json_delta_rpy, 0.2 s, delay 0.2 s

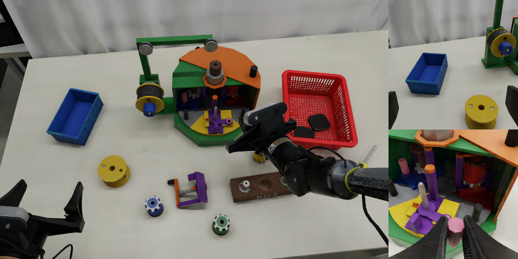R 361 -106 130, 81 33 -48, 36 -93 -4, 13. L 176 286 200, 96 -4 -27, -5 -100 -3, 99. Camera -6 8 716, 51 1 -86, -1 -100 -2

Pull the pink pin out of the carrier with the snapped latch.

{"right": {"position": {"x": -5.1, "y": -8.1, "z": -15.8}, "rotation": {"roll": -0.4, "pitch": 0.1, "yaw": -1.5}, "grip": 0.00}}
